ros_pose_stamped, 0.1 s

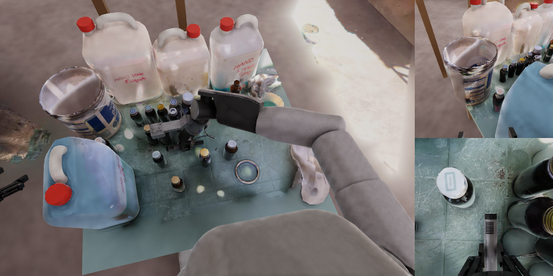R 457 99 40, 0 37 -93, 100 0 0, 19. L 361 531 285, 71 -40 -58, -49 -87 1, 70. Camera 119 64 834, 40 -9 -91, -21 -98 0
right_pose: {position: {x: 0.4572, y: 0.0987, z: 0.0404}, orientation: {x: -0.693, y: -0.696, z: -0.133, w: 0.133}}
right_gripper: {position: 0.0187}
left_pose: {position: {x: 0.3614, y: 0.5309, z: 0.2851}, orientation: {x: 0.861, y: -0.221, z: 0.442, w: 0.121}}
left_gripper: {position: 0.0704}

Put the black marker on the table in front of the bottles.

right_pose: {position: {x: 0.4574, y: 0.0988, z: 0.0347}, orientation: {x: -0.693, y: -0.696, z: -0.133, w: 0.134}}
right_gripper: {position: 0.0000}
